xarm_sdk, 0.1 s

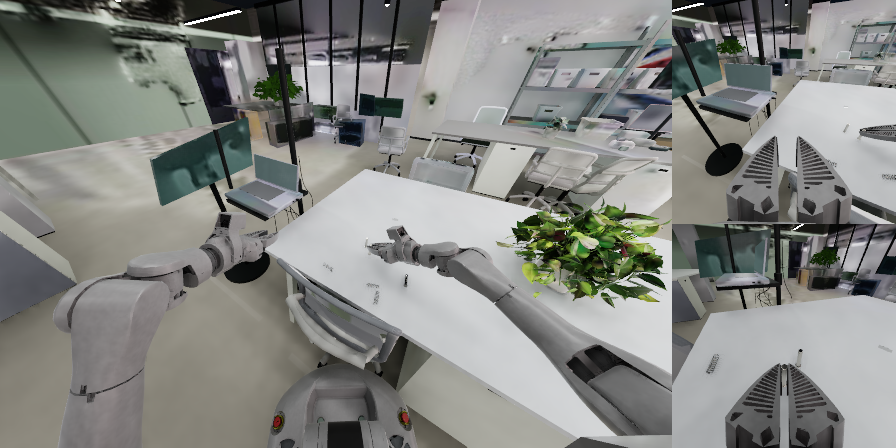R 632 -143 73, 69 46 -56, 56 -83 1, 10. L 531 234 246, 85 -23 -47, -25 -97 0, 33. Base. Camera 53 25 666, 78 -2 -62, -2 -100 0
right.set_servo_cartesian([632.2, -142.7, 73.2, 179.2, -55.9, 34.9])
right.set_gripper_position(70)
left.set_servo_cartesian([530.5, 234.0, 245.9, 179.6, -62.0, -14.3])
left.set_gripper_position(237)
base.move(0.0, 0.0, 0.0)

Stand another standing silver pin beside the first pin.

right.set_servo_cartesian([660.2, -170.2, 68.8, 179.7, -55.9, 28.6])
right.set_gripper_position(20)
left.set_servo_cartesian([530.5, 234.1, 246.1, 179.6, -62.1, -14.4])
base.move(0.0, 0.1, 0.0)
